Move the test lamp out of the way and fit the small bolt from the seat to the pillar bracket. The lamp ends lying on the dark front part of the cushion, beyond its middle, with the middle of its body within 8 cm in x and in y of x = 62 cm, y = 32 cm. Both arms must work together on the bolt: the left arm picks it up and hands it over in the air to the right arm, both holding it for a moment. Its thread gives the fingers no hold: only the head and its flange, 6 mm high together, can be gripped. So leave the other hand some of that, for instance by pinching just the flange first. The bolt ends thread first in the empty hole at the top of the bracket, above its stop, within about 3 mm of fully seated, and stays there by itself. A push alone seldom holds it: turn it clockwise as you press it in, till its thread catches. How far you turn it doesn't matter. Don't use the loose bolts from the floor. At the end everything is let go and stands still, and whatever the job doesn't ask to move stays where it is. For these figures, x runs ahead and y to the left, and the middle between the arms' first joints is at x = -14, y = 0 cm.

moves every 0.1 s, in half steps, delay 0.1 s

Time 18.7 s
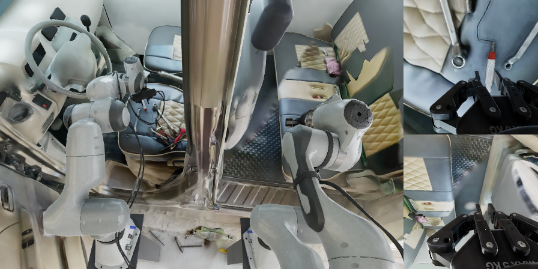C560 R590681368499588547400498502018e570637219 L418785469501600500408501460031e412666363

L499436478
L499484486
L500520498
L500510504
L500492502
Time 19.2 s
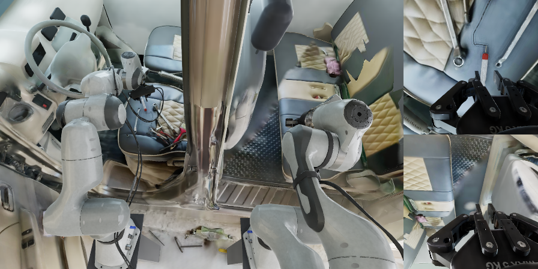C560 R590681368499588547400498502018e570637219 L418778467501600500408501460031e412659360

L500496498
hold
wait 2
L493500480500506500500
L484502461500510500500
L475498443500514500500
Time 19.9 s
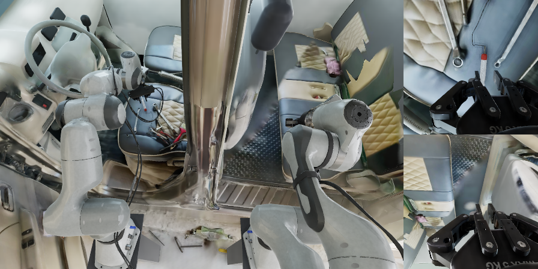C560 R590681368499588547400498502018e570637219 L417778464501600499407500464031e411655359

L473498435500518500500
L475498435502516500500
L475500435502516500495
L475498435502518500495
L475498437500516500500
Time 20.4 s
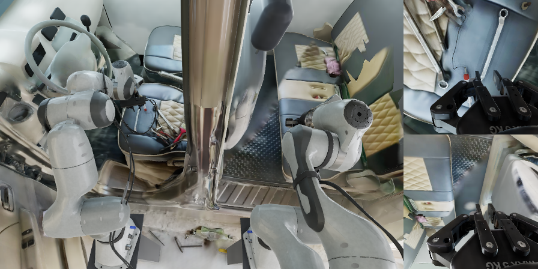C560 R590681368499588547400498502018e570637219 L410778447501600499402501479026e407643351

L475498437502516502500
L475500435502518502500
L477498437502516500500
L475500437500516500500
L475500439500516500500
